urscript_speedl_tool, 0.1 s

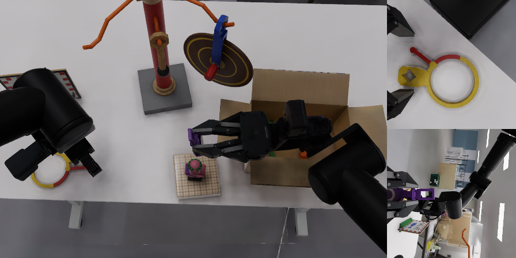R 11 640 261, -100 -2 -8, -8 -14 99, 24. L -262 856 302, 1 100 0, -66 1 75, 92. Camera 861, 0 91 40, 100 0 0

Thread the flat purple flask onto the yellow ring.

speedl(in_tool([0.000, 0.000, 0.000, 0.00, 0.00, 0.00]), a=5) # right
rq_move(255) # right
speedl(in_tool([0.023, 0.014, 0.001, -0.01, 0.01, 0.36]), a=5) # left
rq_move(36) # left
